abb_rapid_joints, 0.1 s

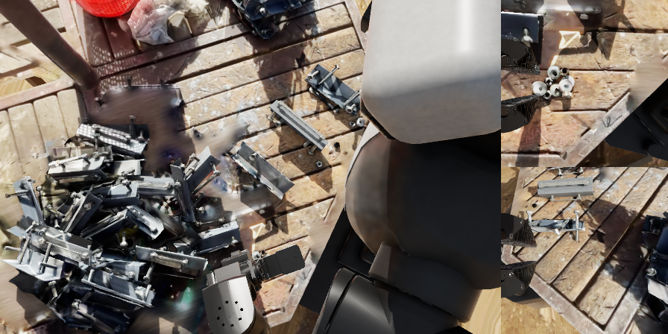R joints -28 -93 82 -105 -110 29 11, 157 -361 118, 4 50 -87, -18 -85 -50, 18. L joints 12 62 -42 -116 -50 4 -59, 152 248 36, -9 -10 -99, -72 70 0, 27. Camera 171 210 1165, 7 -15 -99, -90 -45 0
T_ROB_R: MoveAbsJ [-28.3,-92.9,82.4,-105.0,-109.8,29.4,11.4], vmax, fine, tool0;
T_ROB_R: g_MoveTo 17.8;
T_ROB_L: MoveAbsJ [12.2,61.6,-42.3,-116.0,-49.9,3.9,-59.2], vmax, fine, tool0;
T_ROB_L: g_MoveTo 26.7;

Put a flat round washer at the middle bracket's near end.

T_ROB_R: g_MoveTo 17.9;
T_ROB_L: MoveAbsJ [12.2,61.8,-42.1,-116.0,-49.8,3.7,-59.1], vmax, fine, tool0;
T_ROB_L: g_MoveTo 25.8;
